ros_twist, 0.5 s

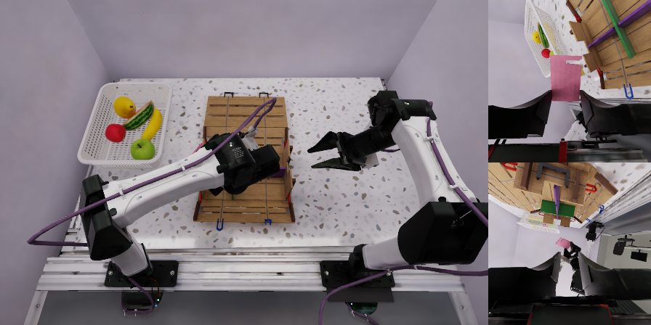R 246 -169 234, 4 65 -76, -98 -13 -16, 39. L 220 131 229, 64 40 -66, -40 -55 -73, 61. Camera -118 14 850, 50 0 -87, 0 -100 0

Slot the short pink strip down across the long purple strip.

right_twist: {linear: {x: 0.001, y: 0.000, z: -0.001}, angular: {x: 0.00, y: 0.00, z: 0.00}}
right_gripper: {position: 0.040}
left_twist: {linear: {x: -0.002, y: -0.072, z: 0.010}, angular: {x: 0.43, y: 0.10, z: -0.60}}
left_gripper: {position: 0.049}
